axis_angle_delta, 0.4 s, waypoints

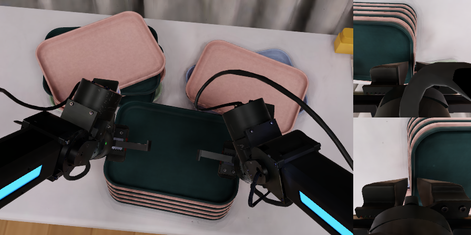R 298 -132 115, 35 3 -94, 16 98 9, 13. L 338 97 115, 41 -16 -90, 17 98 -10, 14. Camera 0 1 898, 44 -2 -90, 1 -100 3

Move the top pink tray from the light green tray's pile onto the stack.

right position: 0.6 0.5 2.3; rotation: 0.49 0.28 0.83 0.9; gripper: 4.0
left position: 0.4 0.5 2.3; rotation: 0.17 0.32 0.93 1.0; gripper: 4.0
